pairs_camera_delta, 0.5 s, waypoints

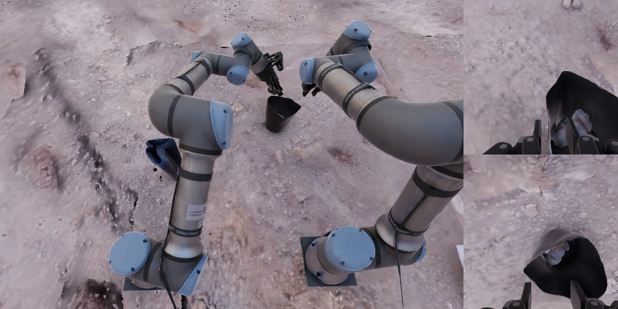R 320 -252 1067, -23 41 88, -96 8 -28, 42. L 219 -287 1177, 61 46 65, -7 85 -53, 28. Camera 1046, -2 -52 -86

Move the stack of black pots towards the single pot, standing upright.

R: position x=+0 y=+0 z=+0 rotation rx=+0.0 ry=+0.1 rz=+0.0 | L: position x=-188 y=-26 z=-47 rotation rx=+12.2 ry=-1.2 rz=+8.0 grip=+1
